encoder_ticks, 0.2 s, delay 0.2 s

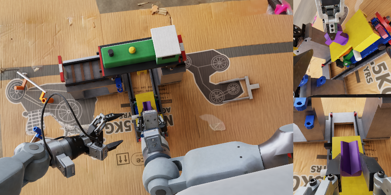R joints -40 71 -63 92 61 10 80, 363 4 134, 76 -6 -65, -4 -100 5, 26. L joints 31 -33 63 -81 26 -33 -15, 320 94 149, 22 -87 -43, -66 19 -73, 101. Camera 110 65 1206, 26 -6 -96, -22 -98 0
1587,2856,1330,3099,2747,2158,2958,26,2402,1670,2761,1130,2339,1673,1874,101

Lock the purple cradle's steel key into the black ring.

1587,2856,1333,3099,2752,2156,2958,41,2402,1670,2760,1130,2339,1673,1874,101
